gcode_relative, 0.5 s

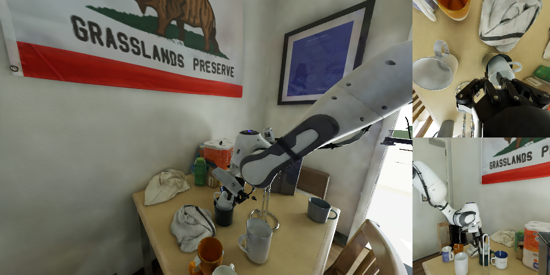R 686 84 132, 20 -4 -98, 98 -4 20, 31. Camera 344 507 544, 77 -60 -21, -61 -79 1

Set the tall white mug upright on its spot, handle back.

G91 G1 X-52.8 Y7.7 Z30.5 A1.6 B6.8 C4.5 S31.0
